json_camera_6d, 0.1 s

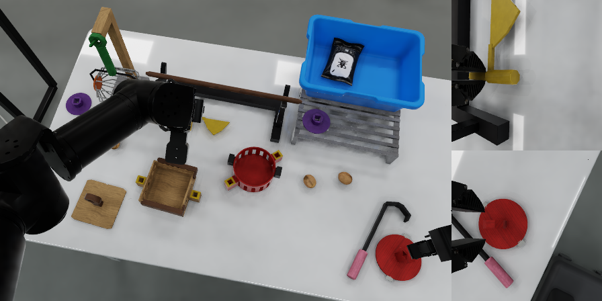R 407 207 750, 0 39 92, -97 21 -9, 36. L -92 -112 989, 2 -11 99, -99 -16 0, 10. Camera 896, 0 -39 -92
{"right": {"position": [0.407, 0.207, 0.750], "rotation": [0.234, 0.895, -0.380, -0.972, 0.214, -0.094], "gripper": 0.036}, "left": {"position": [-0.092, -0.112, 0.989], "rotation": [-0.155, 0.982, 0.107, -0.988, -0.157, 0.004], "gripper": 0.010}}

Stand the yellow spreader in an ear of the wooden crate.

{"right": {"position": [0.407, 0.207, 0.750], "rotation": [0.233, 0.895, -0.380, -0.973, 0.213, -0.093], "gripper": 0.037}, "left": {"position": [-0.089, -0.124, 0.964], "rotation": [-0.156, 0.981, 0.115, -0.987, -0.158, 0.010], "gripper": 0.000}}
